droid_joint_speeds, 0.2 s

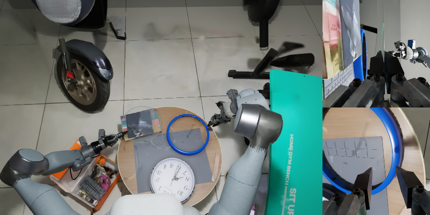R joints -119 -73 15 78 146 -35 -48, 493 -316 107, -3 37 -93, 8 -92 -37, 32. L joints 162 42 -58 -79 -158 12 73, 482 145 86, 45 -89 0, 1 0 100, 2. Camera 67 -29 1213, 44 -2 -90, -4 -100 0

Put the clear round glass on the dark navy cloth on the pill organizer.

[0.00, 0.00, 0.00, 0.00, 0.00, 0.00, 0.00, 0.67, 0.00, -0.01, -0.04, 0.06, -0.04, 0.06, -0.03, 1.00]
